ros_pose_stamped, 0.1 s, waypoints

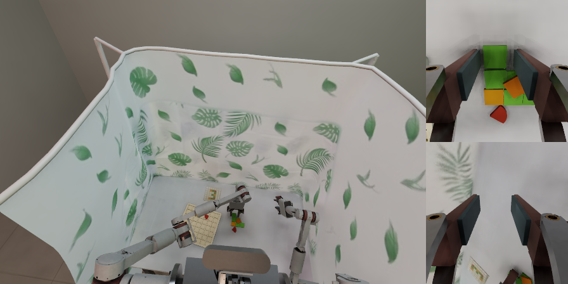R 542 -296 118, 59 6 -81, -78 -20 -59, 36. L 505 -56 17, 0 0 -100, -4 -100 0, 37. Camera -118 50 1300, 69 4 -72, 7 -100 1
right_pose: {position: {x: 0.5418, y: -0.2958, z: 0.1183}, orientation: {x: -0.742, y: 0.594, z: -0.221, w: 0.220}}
right_gripper: {position: 0.0364}
left_pose: {position: {x: 0.5052, y: -0.0560, z: 0.0169}, orientation: {x: -1.000, y: 0.021, z: -0.002, w: 0.002}}
left_gripper: {position: 0.0373}

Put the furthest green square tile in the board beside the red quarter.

right_pose: {position: {x: 0.5418, y: -0.2958, z: 0.1183}, orientation: {x: -0.743, y: 0.591, z: -0.222, w: 0.220}}
right_gripper: {position: 0.0381}
left_pose: {position: {x: 0.5045, y: -0.0559, z: 0.0148}, orientation: {x: -1.000, y: 0.018, z: -0.002, w: 0.003}}
left_gripper: {position: 0.0364}
